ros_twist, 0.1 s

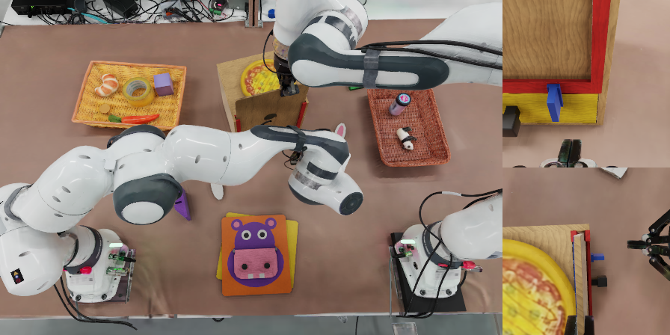R 403 -69 318, 1 0 -100, -96 -27 -1, 6. L 325 -145 104, 74 21 -64, 27 -96 0, 0. Camera -98 23 1034, 35 0 -94, -1 -100 -1

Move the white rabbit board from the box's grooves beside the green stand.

right_twist: {linear: {x: 0.000, y: 0.000, z: 0.000}, angular: {x: 0.00, y: 0.00, z: 0.00}}
right_gripper: {position: 0.000}
left_twist: {linear: {x: -0.030, y: 0.109, z: 0.090}, angular: {x: 0.20, y: 0.31, z: -0.10}}
left_gripper: {position: 0.040}
